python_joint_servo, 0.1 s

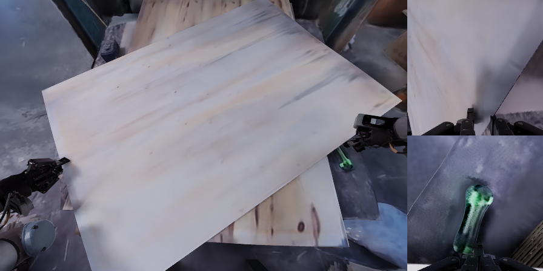R joints 58 -65 99 -127 -81 -65, 621 -509 91, 14 10 -99, -56 83 0, 0. L joints 110 -67 133 -197 -122 -57, 517 509 101, 70 -31 -64, -59 26 -77, 21. Camera 398 8 665, 39 2 -92, 3 -100 -1
right.servo_j([1.019, -1.139, 1.724, -2.222, -1.419, -1.129])
right.gripper.move(0.000)
left.servo_j([1.917, -1.166, 2.326, -3.436, -2.136, -1.001])
left.gripper.move(0.021)

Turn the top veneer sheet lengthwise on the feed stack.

right.servo_j([1.032, -1.106, 1.675, -2.201, -1.417, -1.159])
left.servo_j([1.888, -1.195, 2.411, -3.519, -2.093, -1.057])
left.gripper.move(0.000)
